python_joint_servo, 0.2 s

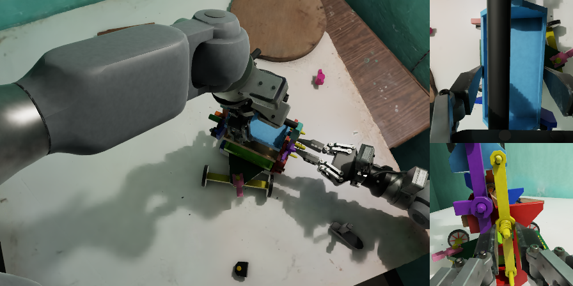R joints -19 33 -51 91 60 31 -26, 472 -21 122, 37 93 -2, 93 -37 0, 22. L joints 112 61 -72 -98 -55 8 46, 484 73 200, 7 -31 -95, -90 39 -19, 65. Camera 183 140 922, 33 2 -94, 6 -100 0
right.servo_j([-0.335, 0.583, -0.896, 1.585, 1.046, 0.544, -0.449])
right.gripper.move(0.022)
left.servo_j([1.963, 1.071, -1.255, -1.702, -0.952, 0.133, 0.808])
left.gripper.move(0.065)

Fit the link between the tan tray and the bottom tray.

right.servo_j([-0.349, 0.585, -0.878, 1.585, 1.041, 0.539, -0.452])
right.gripper.move(0.000)
left.gripper.move(0.024)
